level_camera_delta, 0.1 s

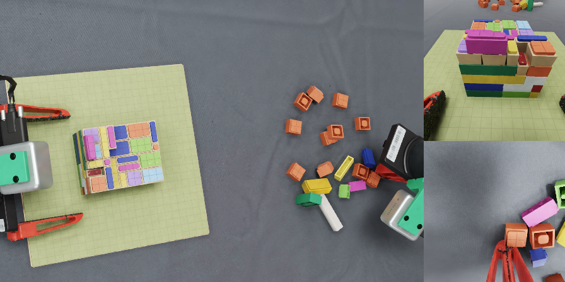R 529 689 70, -2 100 -4, -89 0 46, 0. L 129 695 60, 93 34 15, 16 0 -99, 98. Camera 704, 39 91 12, 92 -39 0

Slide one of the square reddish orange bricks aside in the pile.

R500501496499501500500 L498507498500499501500
